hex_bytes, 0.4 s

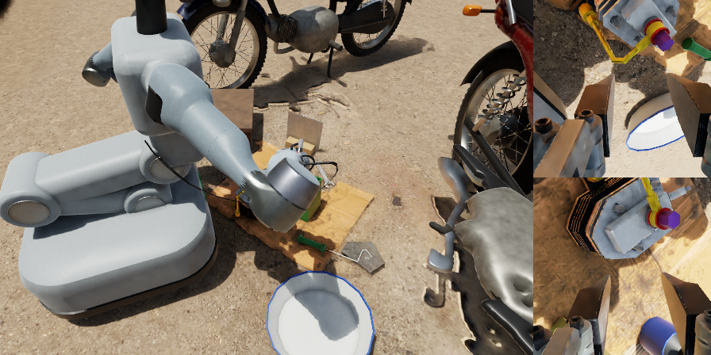R -12 871 818, -24 83 49, -29 -55 78, 35. L -159 854 963, 40 80 -45, 92 -36 16, 33. Camera 1109, 0 71 71, 100 0 0

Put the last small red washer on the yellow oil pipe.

done
